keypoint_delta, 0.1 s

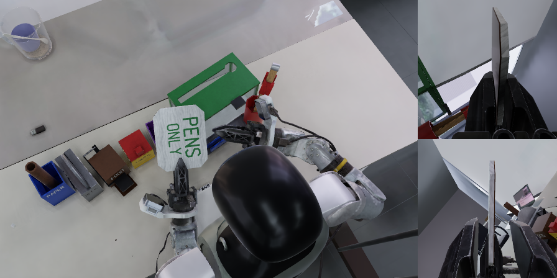R 21 770 334, -96 -27 2, -21 79 58, 27. L -60 791 275, -3 -59 81, 21 -79 -57, 6. Camera 968, 0 92 38, 100 0 0

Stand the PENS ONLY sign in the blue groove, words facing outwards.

R493498500499503502501496497 L500500500498505504501495497
